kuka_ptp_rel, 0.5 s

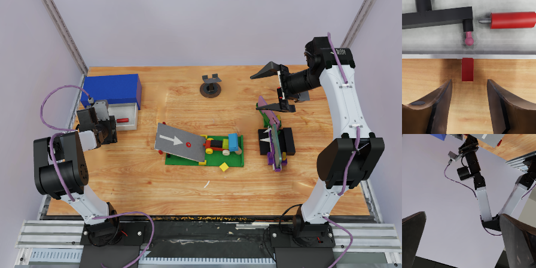R joints 0 101 109 -82 -49 80, 340 -149 319, 16 75 -64, -91 -13 -39, 90. L joints 15 95 42 7 7 8, 370 384 25, 69 5 -73, 7 -100 0, 39. Camera -196 -4 958, 52 2 -85, 1 -100 -2

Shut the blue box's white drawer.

R: GRIP(91.0)
L: PTP_REL {A1 -1.14, A2 10.32, A3 6.65, A4 11.31, A5 -0.03, A6 -2.03}
L: GRIP(39.8)
